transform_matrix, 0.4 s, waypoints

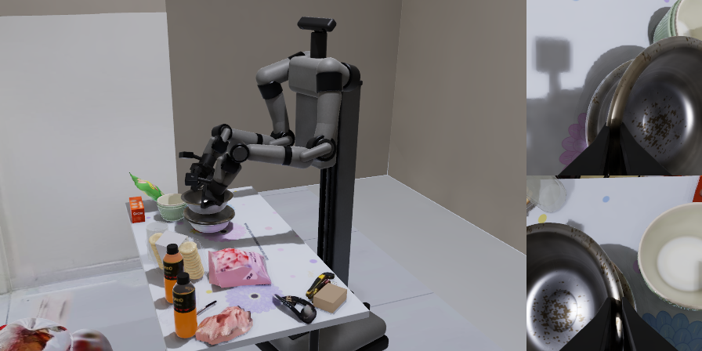R 501 -129 128, 65 24 -72, 2 -95 -31, 8. L 547 29 126, 22 -56 -80, -52 -76 39, 8. Base. Camera 1314 1478 828, -54 -77 -34, -82 57 0
right matrix: 0.756 0.015 0.654 0.501 -0.190 -0.952 0.241 -0.129 0.626 -0.307 -0.717 0.128; gripper: 0.008
left matrix: 0.826 -0.520 0.217 0.547 -0.331 -0.759 -0.561 0.029 0.456 0.392 -0.799 0.126; gripper: 0.008
base: 0.000 0.000 0.000

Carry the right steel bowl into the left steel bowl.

right matrix: 0.757 0.012 0.653 0.493 -0.184 -0.956 0.231 -0.128 0.627 -0.295 -0.721 0.099; gripper: 0.000
left matrix: 0.830 -0.517 0.208 0.540 -0.322 -0.749 -0.579 0.029 0.455 0.414 -0.789 0.096; gripper: 0.000
